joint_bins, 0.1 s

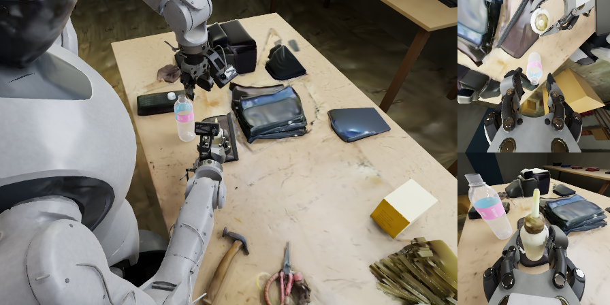R joints -66 -81 30 -83 -73 -8 2, 358 215 119, 42 90 -11, 91 -42 0, 51. L joints -75 -57 82 -121 -24 -20 -43, 325 285 250, 0 0 -100, -84 -55 0, 44. Camera 173 -413 831, 22 59 -78, 94 -34 0

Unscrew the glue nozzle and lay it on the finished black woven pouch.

128 126 127 130 127 127 127 72 132 126 125 128 127 131 129 94
